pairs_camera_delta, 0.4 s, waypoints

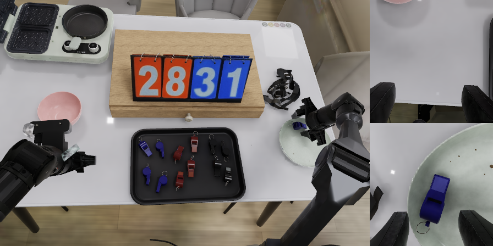R 391 5 982, -19 22 96, 30 94 -16, 46. L -282 87 688, -11 9 99, 99 1 11, 59. Camera 869, 10 -47 -88

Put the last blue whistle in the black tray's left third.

R: position x=-5 y=+5 z=+17 rotation rx=-0.3 ry=-0.4 rz=-0.2 grip=-1 | L: position x=+0 y=+0 z=+0 rotation rx=+0.0 ry=-0.1 rz=+0.0 grip=+1
